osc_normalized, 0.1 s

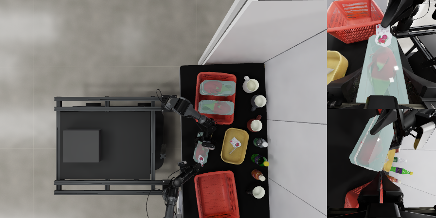R 183 -104 140, 73 44 -52, 46 24 85, 1. L 215 4 90, -16 -72 -68, -98 20 2, 84. Camera -14 244 2011, -2 1 -100, 100 -1 -2

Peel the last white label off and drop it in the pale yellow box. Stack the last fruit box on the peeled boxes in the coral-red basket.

[0.013, 0.007, 0.065, 0.001, 0.005, -0.001, 0.99, 0.000, 0.000, 0.000, 0.000, 0.000, 0.000, -0.52]
